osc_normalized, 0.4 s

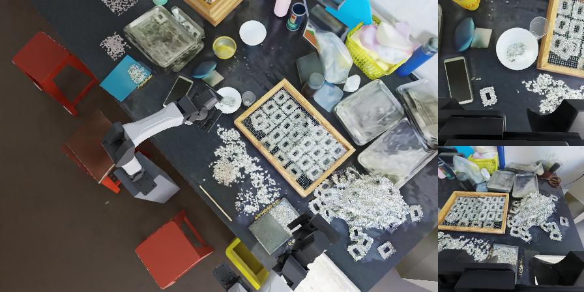R 336 -300 214, 74 2 -67, 3 -100 1, 74. L 337 260 101, 35 5 -93, 16 -99 1, 74. Camera 141 -60 1320, 15 16 -98, 73 -68 0

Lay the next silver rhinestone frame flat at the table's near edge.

[0.000, 0.000, 0.000, 0.000, 0.000, 0.000, -1.00, -0.138, 0.198, -0.094, -0.005, 0.077, 0.211, -1.00]
